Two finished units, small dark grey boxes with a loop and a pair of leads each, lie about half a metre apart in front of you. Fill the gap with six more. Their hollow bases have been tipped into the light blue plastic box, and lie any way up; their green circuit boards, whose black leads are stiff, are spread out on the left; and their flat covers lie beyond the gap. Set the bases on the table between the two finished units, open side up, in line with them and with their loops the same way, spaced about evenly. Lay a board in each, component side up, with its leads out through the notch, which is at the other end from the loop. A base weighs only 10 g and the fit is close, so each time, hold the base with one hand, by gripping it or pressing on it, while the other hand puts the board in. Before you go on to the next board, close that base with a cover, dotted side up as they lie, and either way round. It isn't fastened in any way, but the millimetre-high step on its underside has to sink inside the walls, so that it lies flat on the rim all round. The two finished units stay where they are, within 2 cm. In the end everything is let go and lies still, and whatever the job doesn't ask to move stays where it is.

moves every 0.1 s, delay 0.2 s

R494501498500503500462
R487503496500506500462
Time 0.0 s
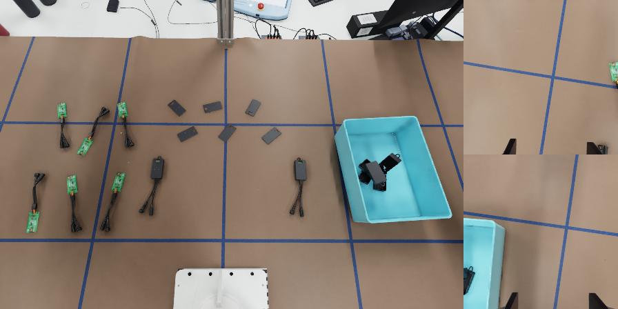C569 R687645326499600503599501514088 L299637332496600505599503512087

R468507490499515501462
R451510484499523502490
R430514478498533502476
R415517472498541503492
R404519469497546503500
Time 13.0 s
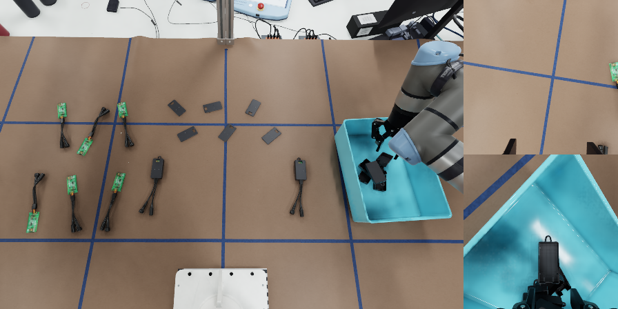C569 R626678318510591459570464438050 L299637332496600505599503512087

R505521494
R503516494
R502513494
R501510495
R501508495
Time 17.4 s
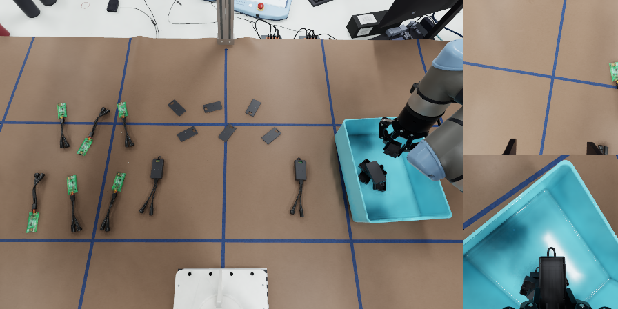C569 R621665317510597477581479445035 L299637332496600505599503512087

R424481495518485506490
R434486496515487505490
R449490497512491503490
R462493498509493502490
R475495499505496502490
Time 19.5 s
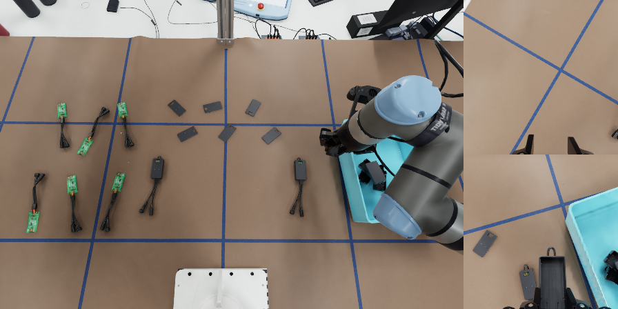C569 R573660315502599512596501473035 L307642324495600503584503554041

R388525492504493500490 L555543447501408502500
R387525492504493500490 L557548445501404503500
R387525491503493500490 L559551443501399505500
R387525491503493499490 L560556442501395506500
R387525491503494499490 L562560440501390507500
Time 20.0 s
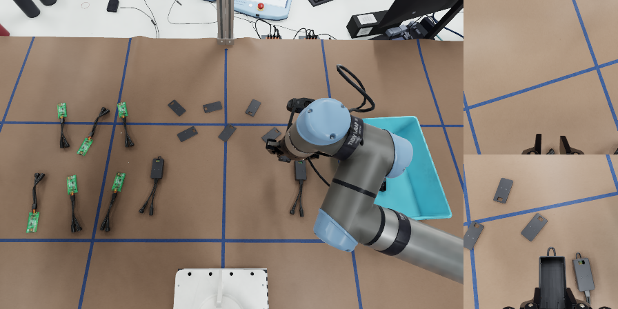C569 R540667313501599516598502481035 L319652312494600498527504596028

R387525491503494499490 L564565438501385509500
R387525491504494500490 L566569435501380510500
R386524492504493500490 L566570435501380511500
R386524492504493500490 L566571435501379511500
R388524492504493500490 L562568438500385511500
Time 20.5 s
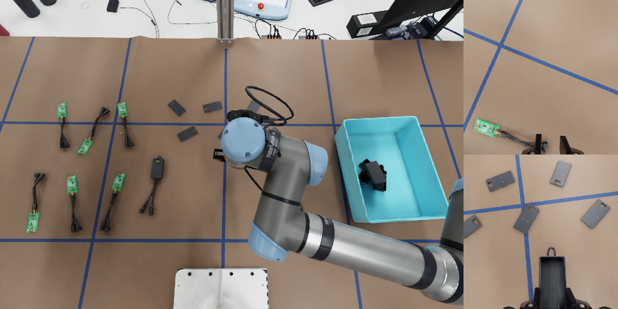C569 R506675311500598519599502488035 L331663301493600493459503591028

R389524492503493500490 L559565440500391510500
R401525492503494500490 L551558446500403509500
R412527493503495500490 L544550453500415508500
R438532495502496500490 L535541461500431507500
R459538497 L527531469499447506500
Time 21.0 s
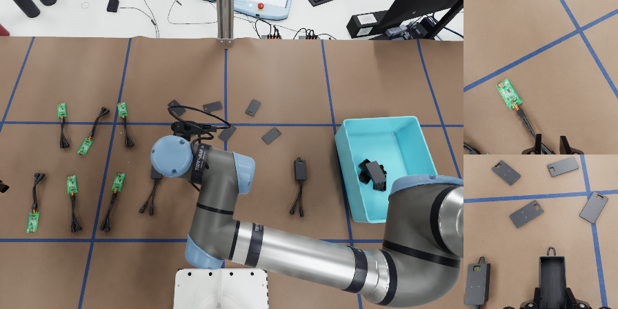C569 R473682309499597523600502495035 L342675291493599489410499544028

R478536498 L519522477499463504500
R489533499 L511513486499478503500
R495525499 L505507492500488501500
R498519500 L502503496500494501500
R499512500 L500502498
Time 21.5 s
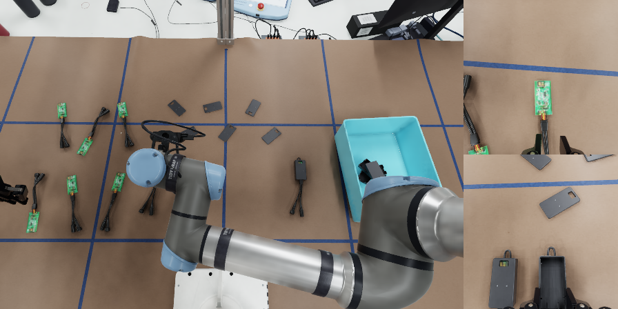C569 R461692309498597525600503498035 L350683283494599485400494496028

R500508500
R500505500
R500503500
hold
hold
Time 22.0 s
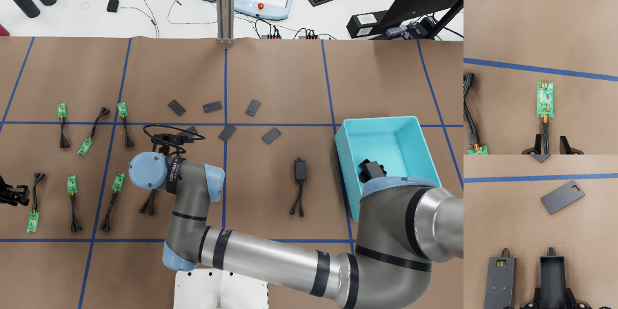C569 R460696309498597525600503498035 L350684282494599485401493492028

hold
hold
R500500500500500499514 L500506500
R500500500500500499513 L501511500
R500500500500500500513 L502523499
R501500500500500500513 L503532500500501499500
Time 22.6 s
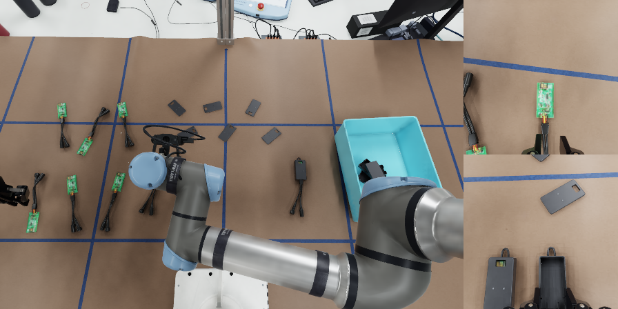C569 R460696309498597525600502498035 L350684282494599485401493492028

R501500500500500500510 L503533500
L503531500
R501493500 L502525500
R501485500 L502519500
R501472502495500499500 L502512501
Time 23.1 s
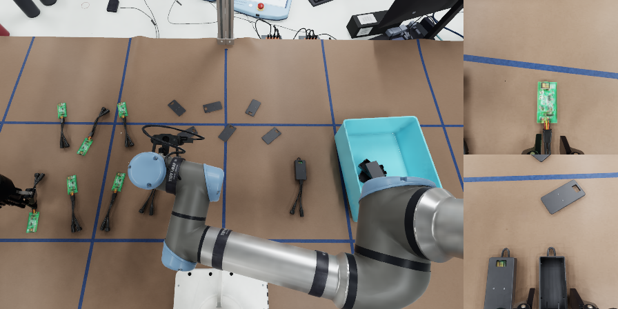C569 R460696309498597525600502498049 L350693282495599485400493493028

R502460504489500499500 L502507501
R503462508483500498500 L502504501
R501465509478500498500 L502502501
R500474508480500499500
R501483507483500499500
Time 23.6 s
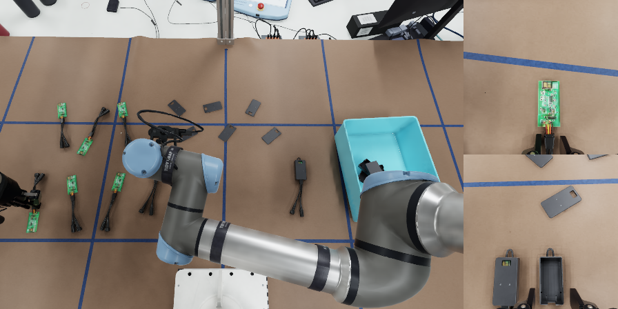C569 R460688309499598517600501498049 L350696282495599485400494493028

R501489506488500499500
R501493504493500500500
R501496503496500500500
R501498502
R501499502
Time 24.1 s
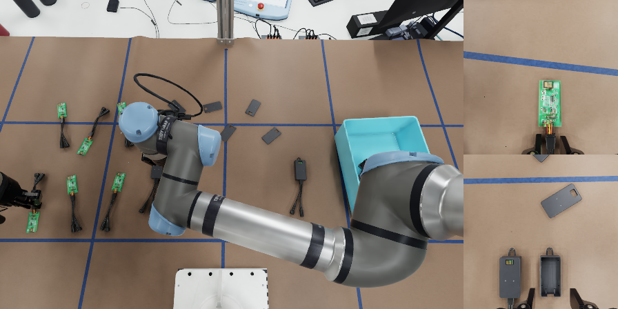C569 R460683310500600501600500498049 L350697282495599485400494493028

R501499502
R501499502
R501499502
hold
hold
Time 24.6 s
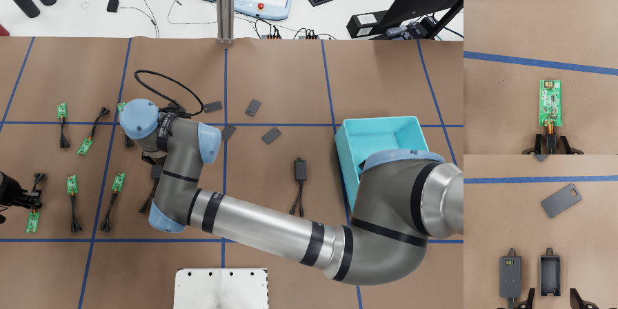C569 R460683311500600500600500498049 L350697282495599485400494493028

hold
hold
hold
R499501502500498502460 L499499500500500500472
R499503504499496505460 L499499500500500500472
R498506511498491513460 L499499500500500500472
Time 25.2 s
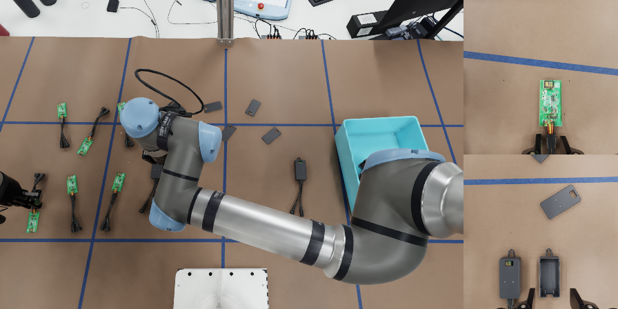C569 R460683311500600500600500498049 L350697282495599485400494493028

R498510517496486519490
R498513523495481525467 L500499500500500500486
R498515527494478529482 L500499500500500500488
R499516528494476531492 L500494500500500500488
R499516529494476532492 L500488500500500500488
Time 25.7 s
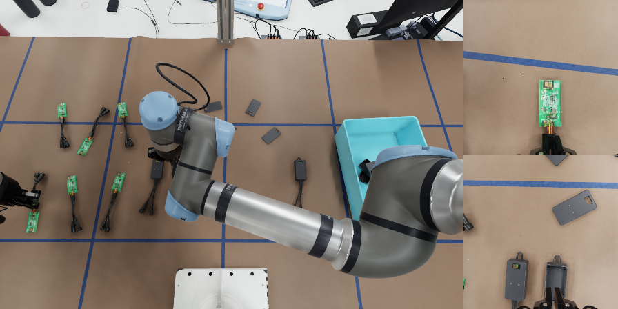C569 R459684315486599496599515508008 L350696282495599485400494493012

R501520525495479528500 L501472500
R502524521496482524500 L502458501500502500490
R502524514498488517500 L521456504501519498490
R501523508499492511500 L539458507502537496490
R501518504499496506500 L559469511503555494490
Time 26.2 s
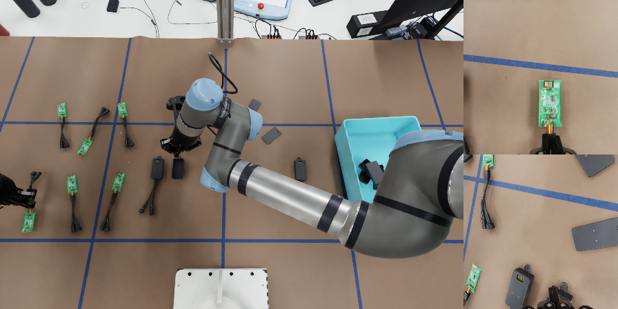C569 R458690323459590485586544527000 L351691282495599485400494494012

R501515502500498503500 L572478513503568493490
R500510501 L583485515503576492490
R500508500 L587489515504580492490
R500505500 L589493516504582492490
R499504499 L590495516504583493490
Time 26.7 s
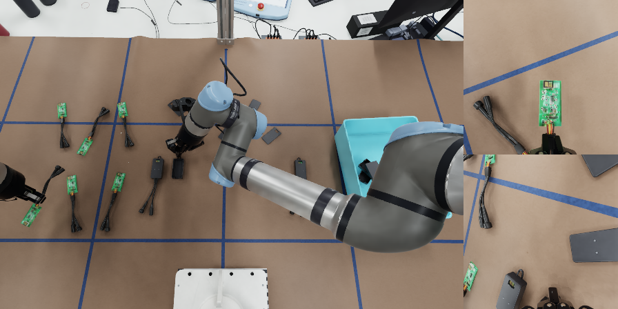C569 R459696325453587482581550531000 L367682285494599491412499547012

R499502499 L591498516504583494490
R499502498 L591500516504583496490
R499502498 L591502515505583497490
R500502498 L591504515505583498490
R500502498 L591507515506584499490
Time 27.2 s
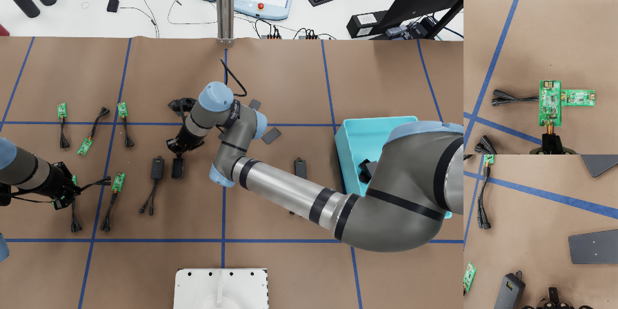C569 R459696325453586482581550531000 L393681290497600499479500598012

R500502498 L590510515507584501490
R500502498 L590512515508583502490
R500502498 L589514515508583502490
R500502498 L584514514508577503490
R500502498 L579514513508573503490
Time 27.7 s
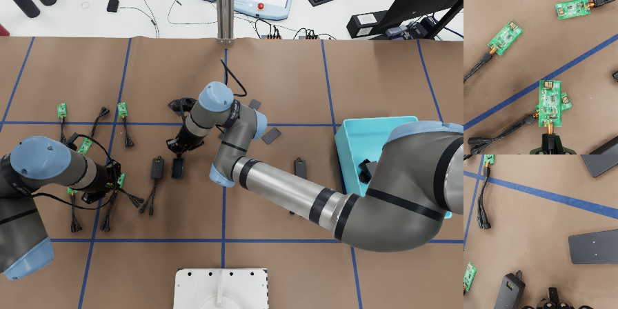C569 R459696325453586482581550531000 L420683295501600507561494579012

R500502498 L568512511507562502490
R500502498 L559510510506553502490
R500501498 L545508507504540501490
R500501498 L534506505503530501490
R500501498 L522504503502519501490
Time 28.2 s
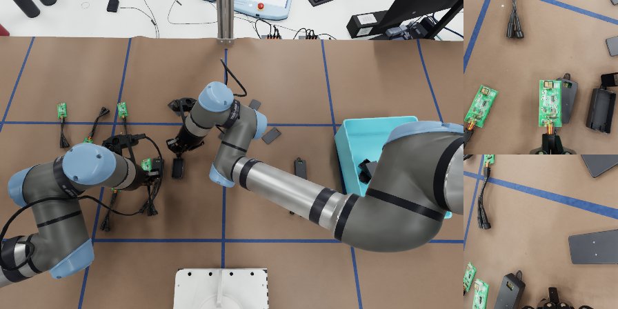C569 R459696325453586482581550531000 L442686298505599512598492519012

R500502498 L513503501501511500490
R500502498 L507502501501506500490
R500502499 L504502500
R501502499 L503501500
R501502499 L502501499
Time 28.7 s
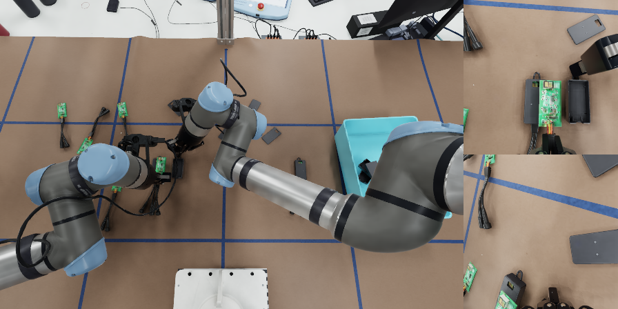C569 R458696325453586482581550531000 L449687299507599513600493498012

L502501499
L502501499
L502501499
hold
hold
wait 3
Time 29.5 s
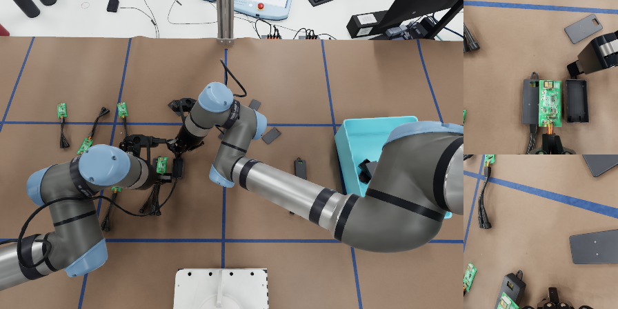C569 R458696325453586482580550531000 L449687299508599513600493497012

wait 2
L507501501501500497490
L514501502501500493490
L528503504503500487490
L540504505504500482490
L537507504504500483490
L530508503503500485490
L519508501502500490490
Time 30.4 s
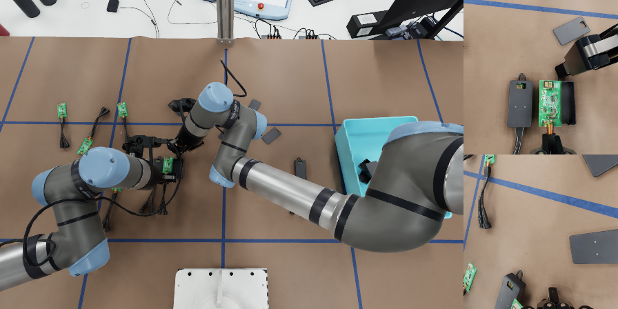C569 R458696325453586482580550531000 L455688300517597515599484497012

L510507500501500494490
L504506499
L501505499
L499505499
L498505499
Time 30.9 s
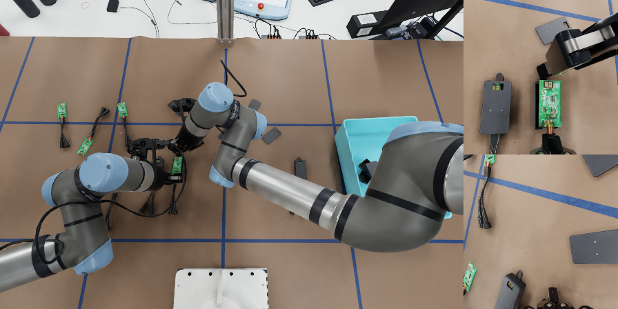C569 R458696325453586482580550531000 L461690300527595517596474496012

L498505499
L498505499
L498504499
L498504499
L498504499
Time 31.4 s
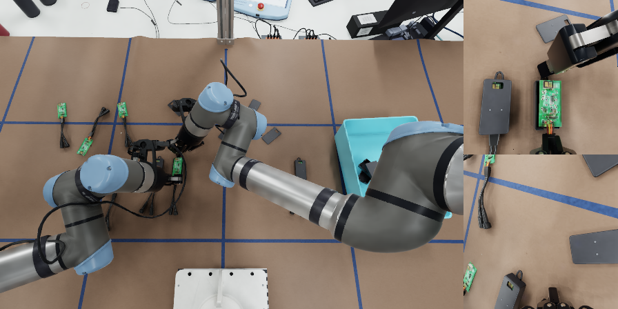C569 R458696325453586482580550531000 L461692300527595517596473496012

L498504499
L498504499
L497504499
L498504499
L498504499499500500490
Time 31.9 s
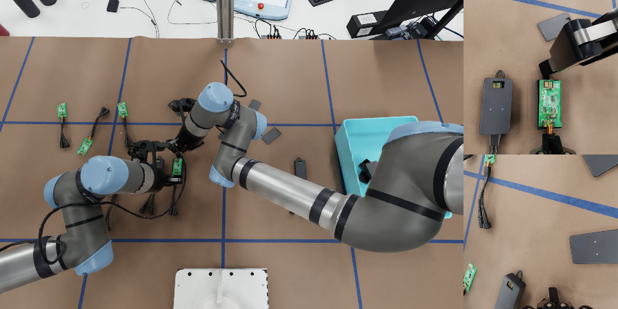C569 R458696325453586482580550531000 L461693300527595517596473496012

L498503499498500500490
L499503499496500500490
L499502500495500501490
L499501501494499502490
L499501502495500507490
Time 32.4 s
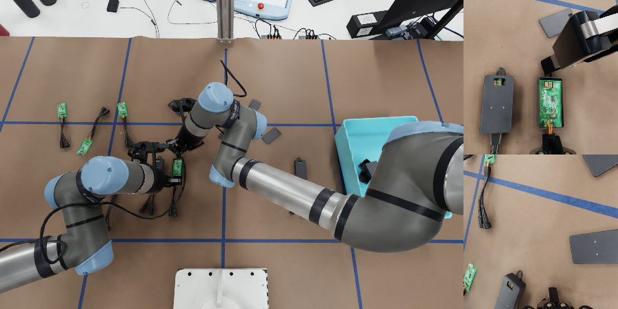C569 R458696325453586482580550531000 L461694299527595516596473497012

L500501502495500510490
L500501502497500509490
L499500501498500507490
L499499501499500504490
L499498501
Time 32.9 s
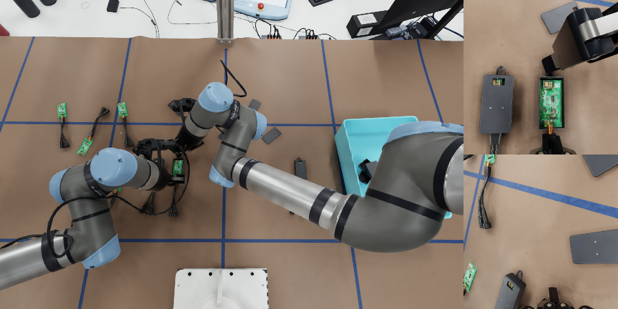C569 R458696325453586482580550531000 L461695299521597511598479498012

L499498501
L499499501
L499499502
L499499502
L499499502
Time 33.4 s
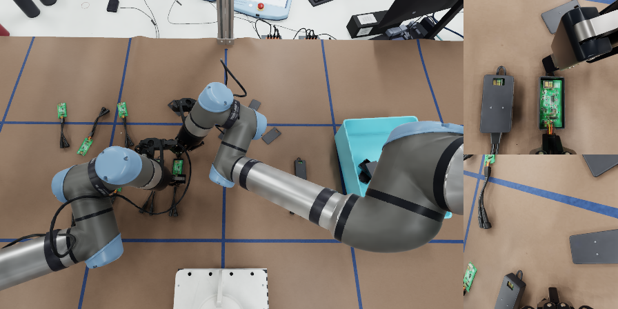C569 R458696325453586482580550531000 L461694299519598510598482498012

L499499502
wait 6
L500500500500500500514
L500500500500500500514
L500500500500500500514
L500500499500500500514
L501500499500500500507
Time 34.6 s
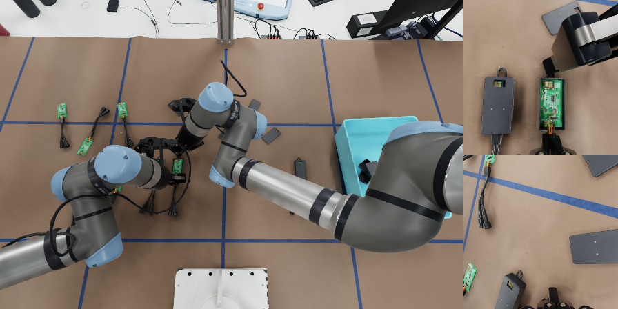C569 R458696325453586482580550531000 L460694300518598510598482498015

hold
R505496501 L501494499
R509490503 L501488499
R525479508 L501471501500499500500
R541467513 L501457505499498500500
R561457518 L500456528497491501500
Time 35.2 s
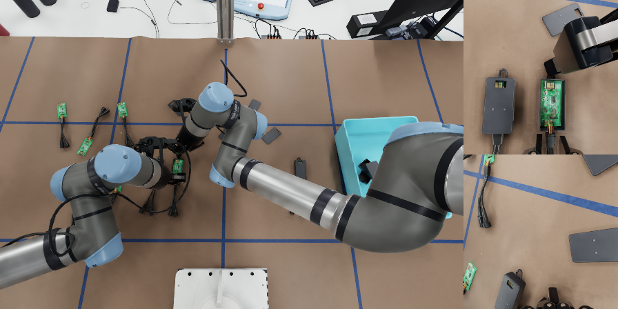C569 R459696324453587482581550531000 L460693300518598511598482498026

R578451519 L500459550495483502500
R592451512501500498500 L500468572493476503500
R601453504502501496500 L500477587492471504500
R606459491504502494500 L499487596491468505500
R608464481505502492500 L499494601491467505500
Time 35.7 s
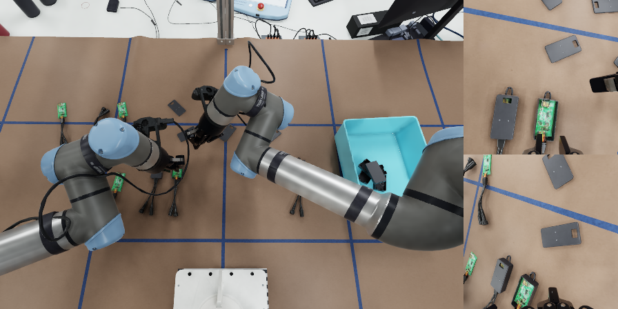C569 R478685328454587482581550531000 L460682310515598509598484510026

R610468473506503491500 L499501602492466506500
R610471469507503490500 L498507602492466506500
R610473467507503489500 L499510596493468506500
R610473466507503489500 L499513589494470506500
R610474465507503489500 L499512576495474505500
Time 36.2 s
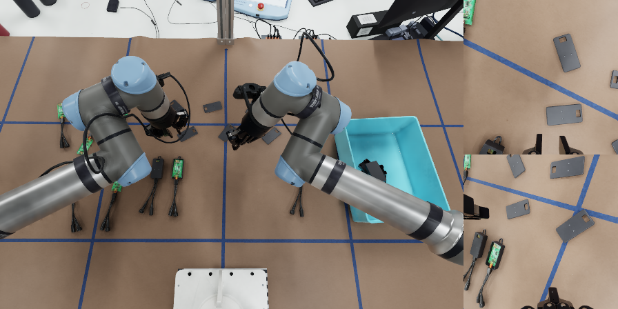C569 R510675322461591487585541532000 L460681340507600505589492544026

R610473465507503489500 L500511564496478504500
R610474465507503489500 L500509548497484503500
R610474465507503489500 L501507535498488502500
R610474465507503489500 L501504522499493501500
R609474465507503490500 L501502513499496500500
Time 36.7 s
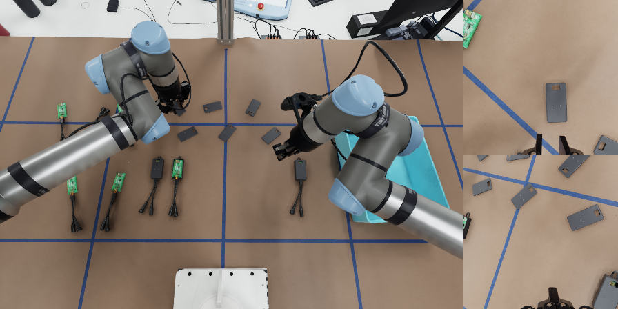C569 R543668311472596495591529531000 L460685362501600500575499566026

R610477466507504490500 L501501506
R610479466507504490500 L502500503
R611486468507504489500 L502500501
R611491470507503489500 L502500500
R607498474507503489500 L502500500
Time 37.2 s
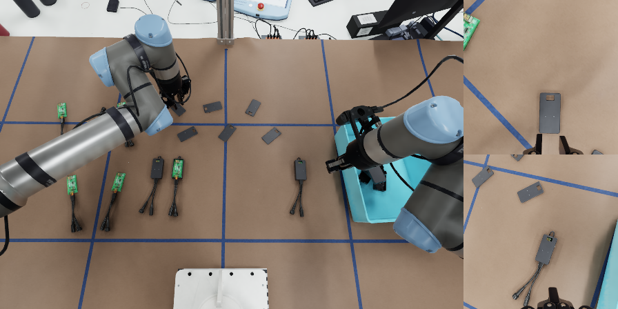C569 R576662300482598502594516529000 L459686366500600499572500569026

R602503477507503490500
R589506481506503491500
R577507484506502493500
R558505488504502495500
R542504491503501496500
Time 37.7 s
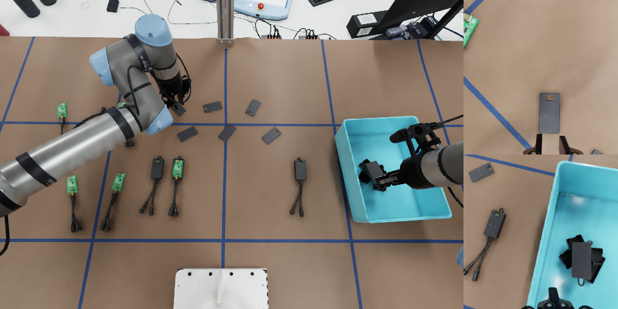C569 R607662292494599509596504527001 L460686367500600499572500569026

R526502495502501498500
R515501497
R508501499
R504500500
hold
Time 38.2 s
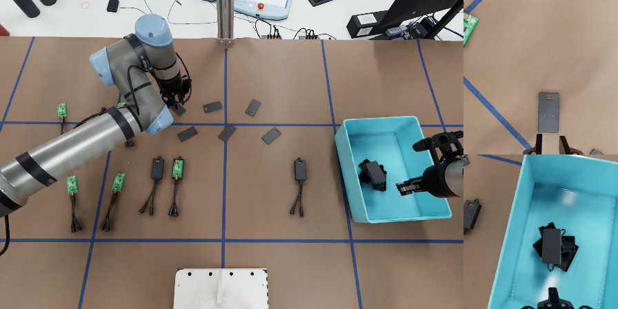C569 R620663289498599512597499526000 L460686367500600499572500569026

hold
hold
hold
R499504504501500500540 L497503502500500500518
R498508508501500500540 L495507505500500500518
R495519518501500499540 L490516510500500500518
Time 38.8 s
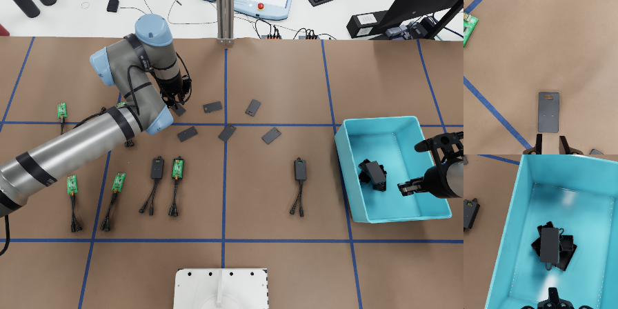C569 R620663289498599512597499525001 L460686367500600499572500569026

R492529526501499499540 L486524515500500500518
R491536529501499499534 L487527514
R491540530501499500519 L490528511
R493536524501500500509 L493524507
R495532517500500500509 L496519504
